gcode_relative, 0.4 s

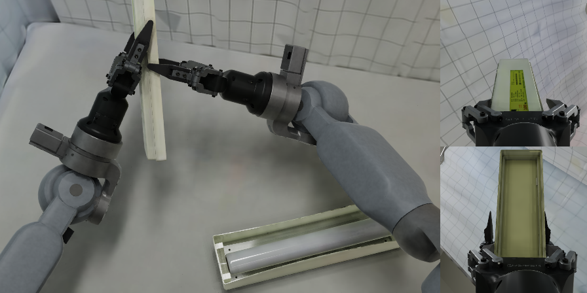R 484 150 284, -7 94 34, 55 32 -77, 90. L 531 156 326, 83 -27 48, -55 -31 78, 101. Camera 67 -35 990, 39 7 -92, 18 -98 0

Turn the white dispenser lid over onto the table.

T1 G91 G1 X-0.3 Y-0.3 Z-0.4 A0.1 B0.0 C0.0 S49.0
T2 G91 G1 X-2.7 Y4.2 Z0.4 A0.0 B0.0 C-0.1 S101.8
